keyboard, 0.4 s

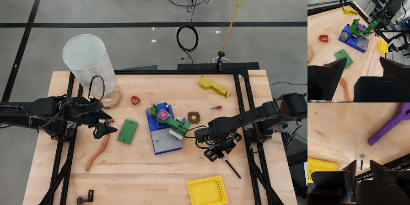R 316 1009 175, 28 88 -39, 81 0 58, 31. L -181 832 270, 76 65 -1, 41 -49 -77, 79. Camera 1049, -1 92 40, 100 1 0

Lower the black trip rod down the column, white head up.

R> d5 f12 s6
